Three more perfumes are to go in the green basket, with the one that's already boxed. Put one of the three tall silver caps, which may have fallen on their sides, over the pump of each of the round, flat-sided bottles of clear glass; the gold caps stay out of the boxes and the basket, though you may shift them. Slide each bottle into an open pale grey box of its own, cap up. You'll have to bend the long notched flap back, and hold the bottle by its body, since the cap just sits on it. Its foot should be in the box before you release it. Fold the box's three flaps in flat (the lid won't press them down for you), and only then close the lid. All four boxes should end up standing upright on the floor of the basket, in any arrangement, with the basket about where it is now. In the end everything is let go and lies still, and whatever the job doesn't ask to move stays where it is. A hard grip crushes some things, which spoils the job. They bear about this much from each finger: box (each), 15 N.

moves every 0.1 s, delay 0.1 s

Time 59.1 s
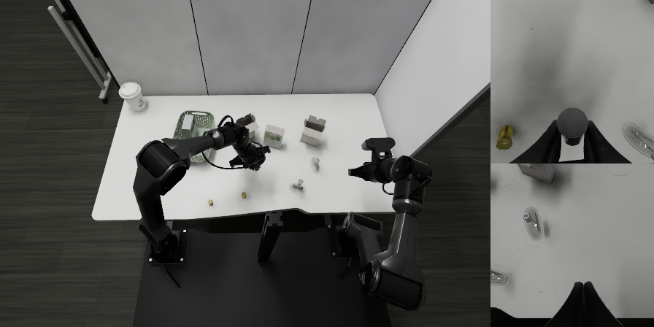C561 R592682344502585552600497501000 L510710362528596505593471523017

R512498484500507497500 L542494513518515508500
R504500492 L543493513519514508500
R499501497 L530493511515509505500
R499501498 L530493511515508504500
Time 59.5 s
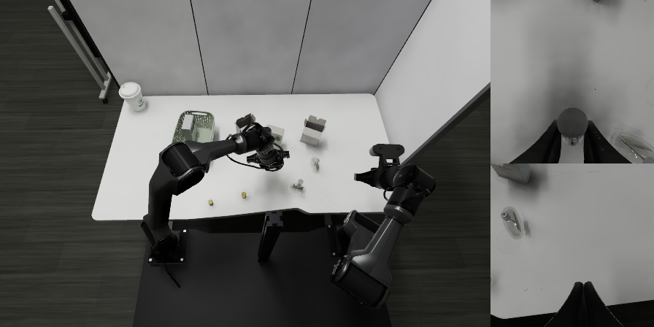C561 R596681340510584554599493492000 L523710365521596517598479501017

R499501498 L533492513517508504500
L529492511515507503500
L533491511516507503500
L536491512518507502500
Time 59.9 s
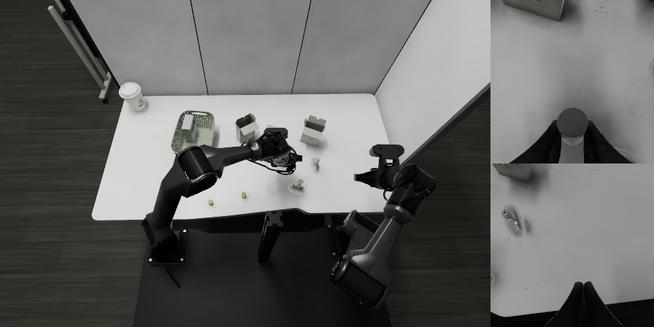C561 R596681340510584553600493492000 L533711367518594530598485488017

L531491512516506502500
L534490512517506501500
L537489513519505500500
L533489512517504500500
